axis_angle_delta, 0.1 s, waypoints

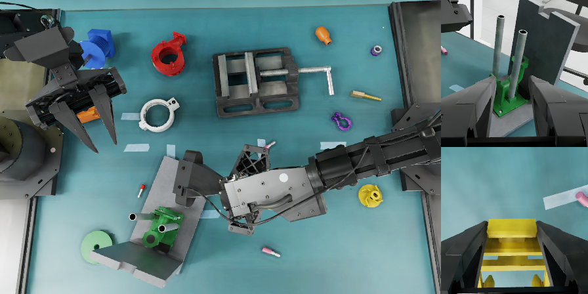R -84 -47 71, 16 -13 -98, 96 -21 18, 40. L -20 203 200, -87 -46 -15, -48 86 15, 28. Camera -142 2 673, 23 2 -97, -1 -100 -2

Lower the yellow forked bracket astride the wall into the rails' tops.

right position: 0.4 2.6 3.9; rotation: 0.62 -0.71 0.33 11.9; gripper: 2.8
left position: 3.1 -3.1 1.3; rotation: 0.49 0.84 0.22 8.9
